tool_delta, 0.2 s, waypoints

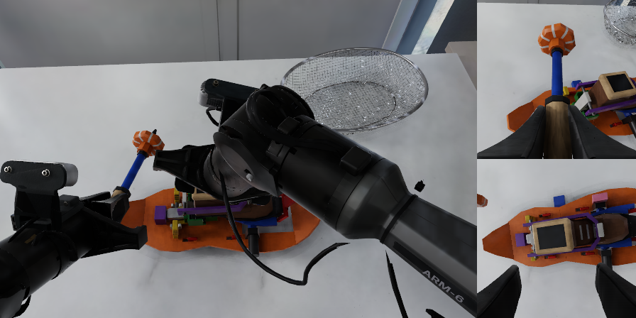R -25 440 259, -20 92 34, 97 23 -6, 63. L -163 452 236, 27 60 75, 96 -17 -21, 20. Camera 643, 0 83 56, 100 0 0

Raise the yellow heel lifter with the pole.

R504490522483517482501 L471462456522473472480
